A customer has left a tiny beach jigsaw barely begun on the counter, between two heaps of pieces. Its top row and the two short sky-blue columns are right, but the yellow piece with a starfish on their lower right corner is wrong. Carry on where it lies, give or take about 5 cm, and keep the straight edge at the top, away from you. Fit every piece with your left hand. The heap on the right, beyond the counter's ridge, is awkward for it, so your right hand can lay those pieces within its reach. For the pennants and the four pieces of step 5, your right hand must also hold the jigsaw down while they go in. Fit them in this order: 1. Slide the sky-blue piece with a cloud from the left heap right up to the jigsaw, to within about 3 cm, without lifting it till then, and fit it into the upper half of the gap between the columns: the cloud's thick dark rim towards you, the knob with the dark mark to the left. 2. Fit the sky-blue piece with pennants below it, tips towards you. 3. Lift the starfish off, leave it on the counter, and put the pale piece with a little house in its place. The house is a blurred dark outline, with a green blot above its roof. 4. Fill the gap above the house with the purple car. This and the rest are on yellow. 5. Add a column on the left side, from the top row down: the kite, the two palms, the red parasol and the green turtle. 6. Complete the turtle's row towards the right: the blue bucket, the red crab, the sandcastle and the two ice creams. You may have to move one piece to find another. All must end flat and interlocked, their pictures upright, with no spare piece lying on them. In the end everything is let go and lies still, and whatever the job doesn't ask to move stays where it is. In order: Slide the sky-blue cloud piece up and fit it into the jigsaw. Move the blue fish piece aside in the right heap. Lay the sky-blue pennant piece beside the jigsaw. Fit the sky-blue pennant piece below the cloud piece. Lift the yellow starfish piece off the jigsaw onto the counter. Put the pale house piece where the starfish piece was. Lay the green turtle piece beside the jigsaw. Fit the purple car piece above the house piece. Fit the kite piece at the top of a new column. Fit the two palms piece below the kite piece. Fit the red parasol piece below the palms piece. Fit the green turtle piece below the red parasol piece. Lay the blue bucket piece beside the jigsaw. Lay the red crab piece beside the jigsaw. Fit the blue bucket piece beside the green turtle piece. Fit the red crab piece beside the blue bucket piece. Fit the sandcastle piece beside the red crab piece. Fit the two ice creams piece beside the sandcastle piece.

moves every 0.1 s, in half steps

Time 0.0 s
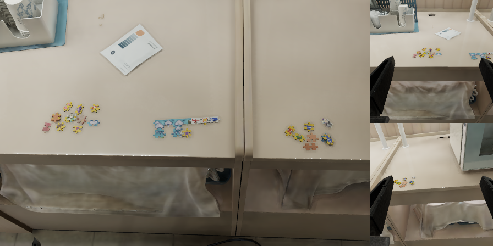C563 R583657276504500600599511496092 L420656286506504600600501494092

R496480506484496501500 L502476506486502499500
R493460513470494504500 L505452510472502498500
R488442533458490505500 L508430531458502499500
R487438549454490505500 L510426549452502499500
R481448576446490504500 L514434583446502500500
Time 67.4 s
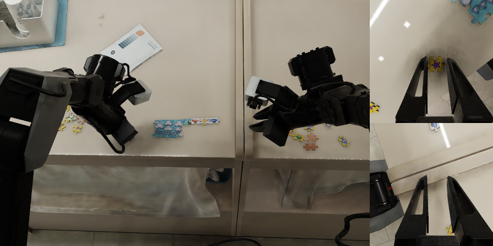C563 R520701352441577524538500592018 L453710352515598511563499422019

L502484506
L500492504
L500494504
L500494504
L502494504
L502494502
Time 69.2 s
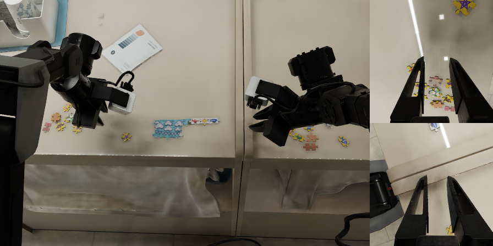C563 R520701352441577524538500592018 L439705360508599508479510403025

L443506520497586512500
L443504516495584512500
L449506516495576510500
L457506511495568508500
L462506507494558504500
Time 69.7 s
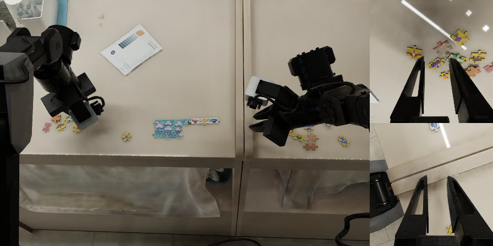C563 R520701352441577524538500592018 L426705364502600502413503450025

L466506504494548504500
L474514502496524502500
L484524499
L488528499
L490526499
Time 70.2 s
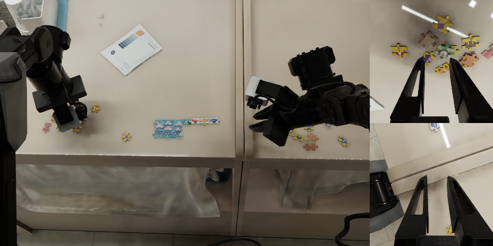C563 R520701352441577524538500592018 L421707366501600501406501465025

L494520496
L498512496
L500508498
L500506498
L500506498
L500506498
L500506498
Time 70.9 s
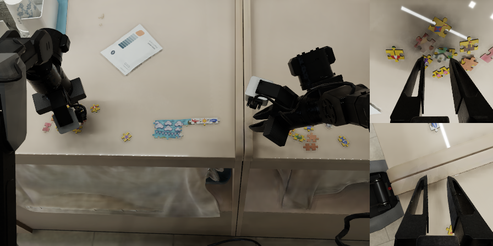C563 R520701352441577524538500592018 L420708365501600501406501465025

L500504500
hold
hold
hold
hold
L494504498
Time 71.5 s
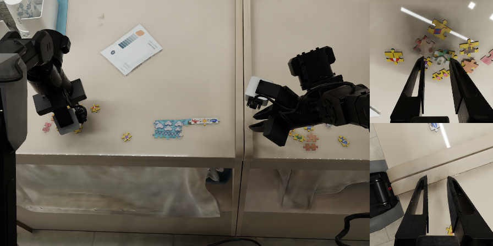C563 R520701352441577524538500592018 L420709365501600500406501465025

L490506499
L490506499
L494506500
L498508500
L498510500
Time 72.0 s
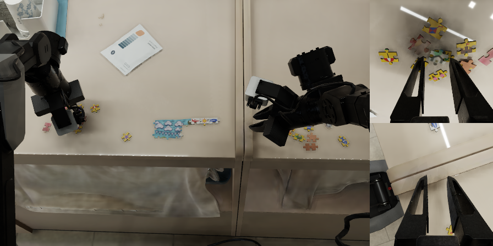C563 R520701352441577524538500592018 L419710365501600501406501465025

L498512498
L498508498
L500504500
L500502500500502500490
L500502500500502500490
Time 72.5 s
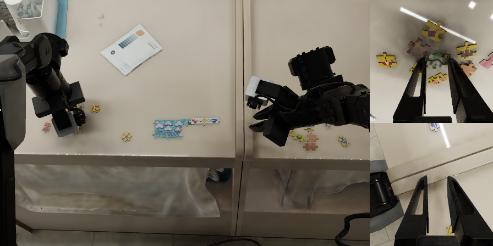C563 R520701352441577524538500592018 L419711365501600500406501465022

L500502500500500500493
L500502500500500500494
L500502500500500500494
L500502500500500500504
L500488502500500500490
L500474504
L512474501500480502504
L526476502504460502500
